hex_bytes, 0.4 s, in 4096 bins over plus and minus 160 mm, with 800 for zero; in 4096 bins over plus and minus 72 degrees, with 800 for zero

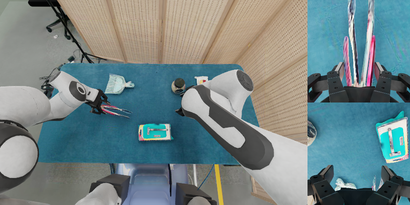R 129 622 243, -39 91 14, -34 0 -94, 80. L -303 796 281, 40 91 -12, -26 -2 -97, 51. Camera 860, 0 93 37, 100 0 0

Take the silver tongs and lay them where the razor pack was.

7FD7FE7F980080080010277E80B8E9800800800E03
